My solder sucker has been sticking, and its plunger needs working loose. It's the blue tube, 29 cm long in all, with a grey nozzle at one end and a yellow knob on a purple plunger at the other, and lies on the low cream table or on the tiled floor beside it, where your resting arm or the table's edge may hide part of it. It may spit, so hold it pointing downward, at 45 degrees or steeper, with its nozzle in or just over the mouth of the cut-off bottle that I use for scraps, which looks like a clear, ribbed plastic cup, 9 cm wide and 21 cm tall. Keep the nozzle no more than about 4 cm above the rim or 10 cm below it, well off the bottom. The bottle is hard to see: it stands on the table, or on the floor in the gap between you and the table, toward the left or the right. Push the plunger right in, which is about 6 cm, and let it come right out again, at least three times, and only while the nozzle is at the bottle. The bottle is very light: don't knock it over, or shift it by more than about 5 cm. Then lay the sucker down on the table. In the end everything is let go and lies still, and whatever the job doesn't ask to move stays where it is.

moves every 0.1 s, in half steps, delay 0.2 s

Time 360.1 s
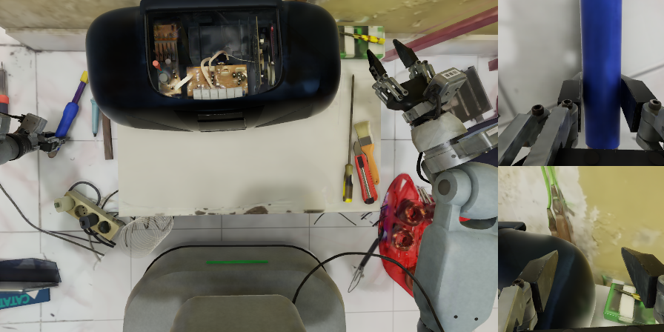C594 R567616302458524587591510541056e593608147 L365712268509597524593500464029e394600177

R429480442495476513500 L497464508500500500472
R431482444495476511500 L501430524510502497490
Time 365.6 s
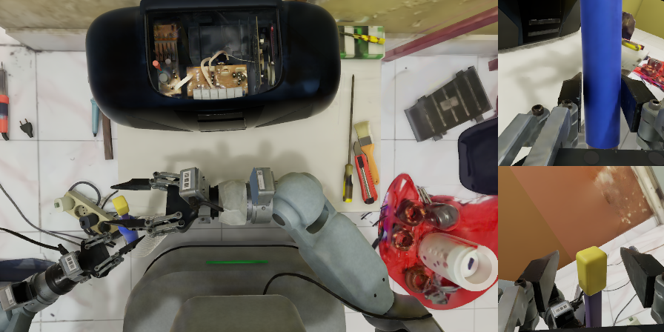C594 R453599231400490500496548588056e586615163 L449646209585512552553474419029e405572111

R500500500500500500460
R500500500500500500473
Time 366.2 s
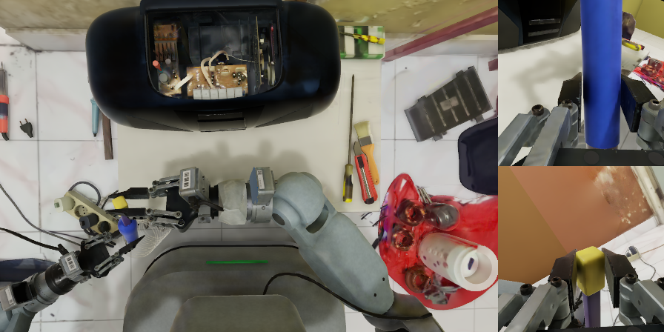C594 R453599231400490500495548588023e586615163 L449646209585512552553474419029e405572111

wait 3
R492524485
R485548472
R476580454
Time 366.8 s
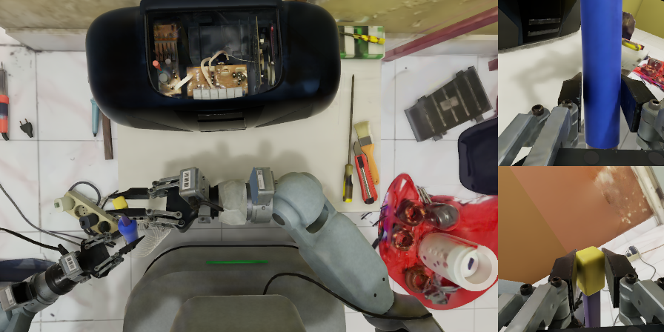C594 R453599231401489501496547588023e586615162 L449646208585512551553474419029e405572111

R472598447 L500496504
R476590452496498497490 L502496504
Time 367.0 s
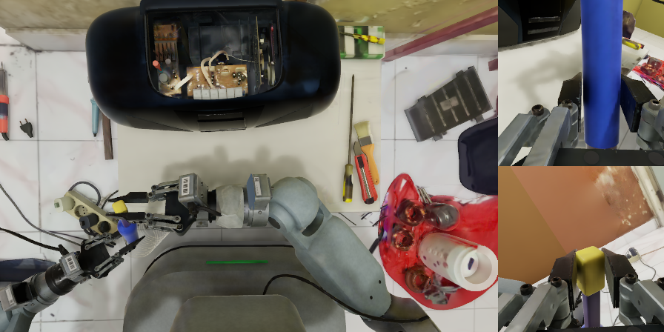C594 R451604228401488501495546589023e585615160 L449647208585513551553473419029e405572111

R481576462496498497490 L502494504
R489550477495498495490e504498502 L502494504
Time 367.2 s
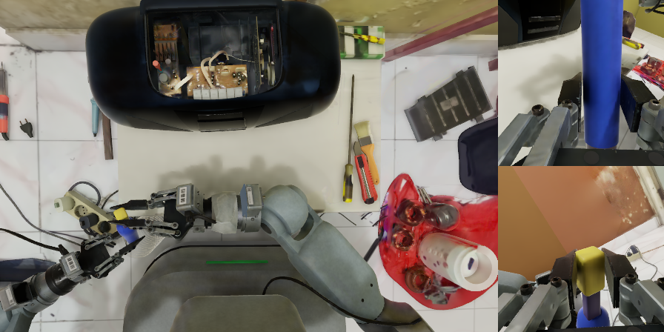C594 R449611223401488501495546588023e584615158 L449647208585513551553473420029e405572111

R494534487495498495490e509498507 L502494504
R499530490497496494490 L503490506
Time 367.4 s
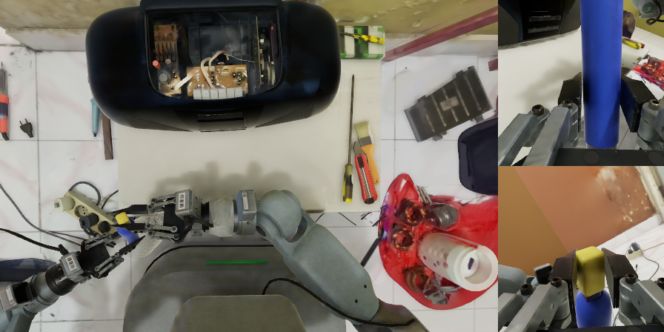C594 R447613222401487501495547588023e584615157 L449647208585513551553473420029e405572111

R499530490497496494490 L503490508
R499530490497498494490 L503490508
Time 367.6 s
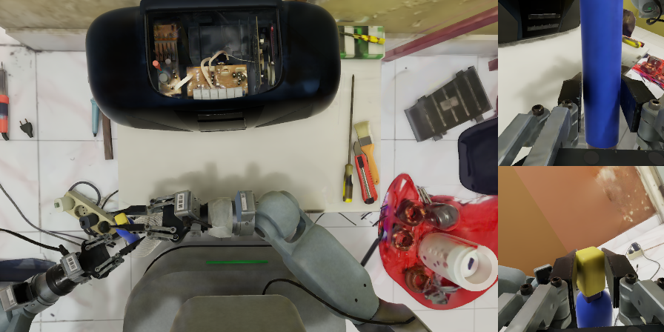C594 R447613222401487501495547588023e585615158 L449647207585513551553473420029e405572110

R499530490497498492490 L503490506
R501530490497498492490 L503490506
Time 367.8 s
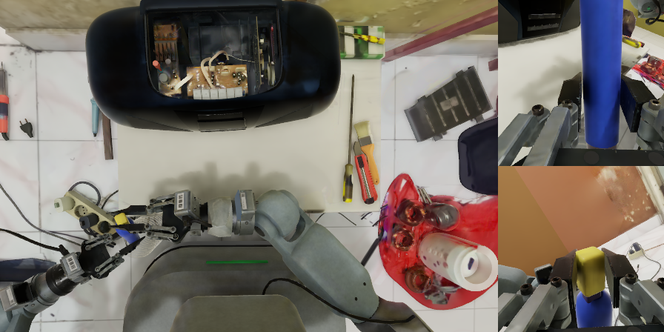C594 R447613222401487501494547588023e585615158 L449647208585513551553473420029e405572110

R501530490497498492490 L503490508
R499530490497498494490 L503490508
R499530490497498494490 L503490508
R507506505497498494490 L501490508
R514480518497498492490 L501490508
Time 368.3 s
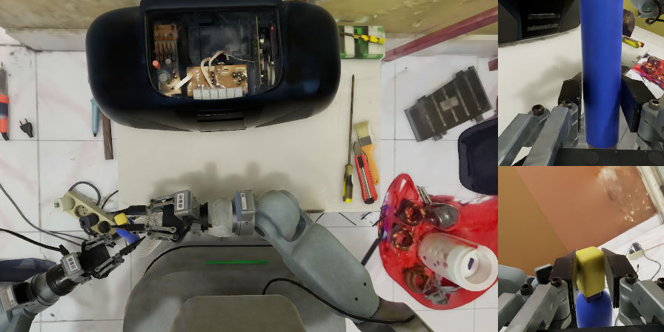C594 R447613222401487501494547588023e585615159 L449647207585513551553473420029e405572110

R525448537 L501490506
R528430547
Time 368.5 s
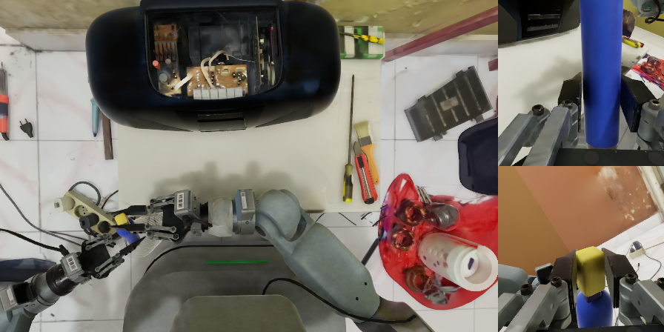C594 R448611223401489500494548588023e586615160 L450646208585512551552473419029e405572111

R523438542 L496502500
R518452534 L496504500
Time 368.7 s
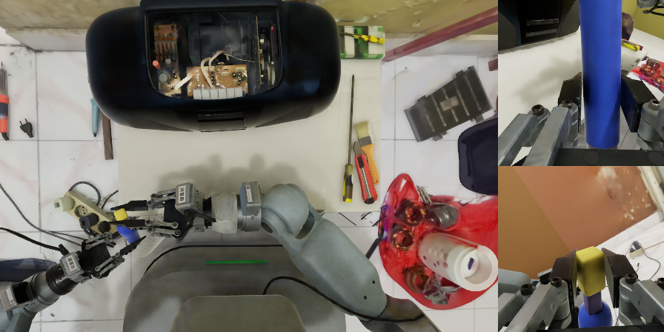C594 R451604227401489500494549587023e587615162 L450645208585511551552474419029e405572111

R510478519 L496506498
R505496509 L496504498
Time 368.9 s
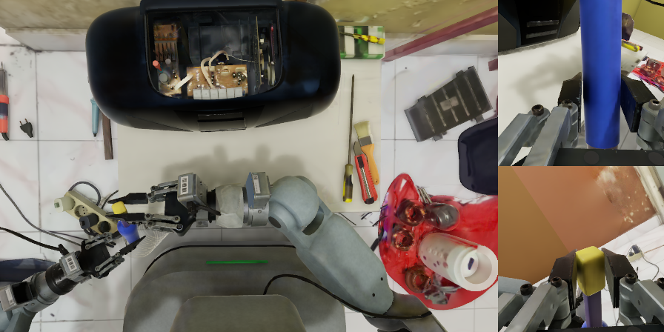C594 R453599230401489500495548587023e587615164 L450645208585511551552474419029e405572111

R495530491 L498504498
R485556474 L498504498
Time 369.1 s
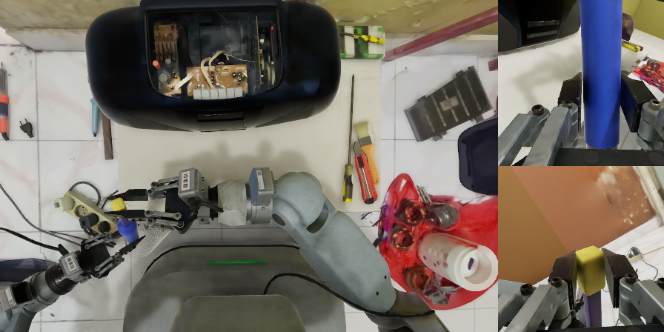C594 R453598231401490500495548587023e587615165 L450645209585511551552474419029e405572111

R476586454
R472600447 L504498500
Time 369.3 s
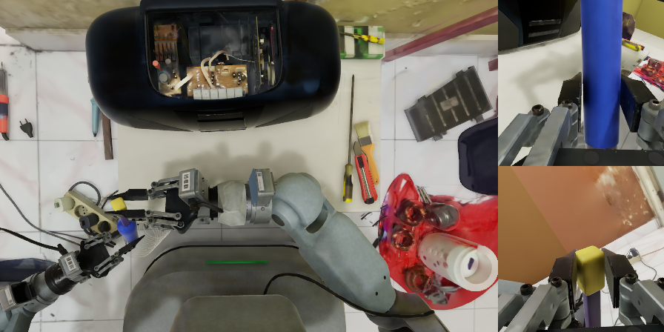C594 R452601229401489500495547588023e587615163 L449646208585512552553474419029e405572111

R476590454496498497490 L506496501
R481576462494498497490 L506494499
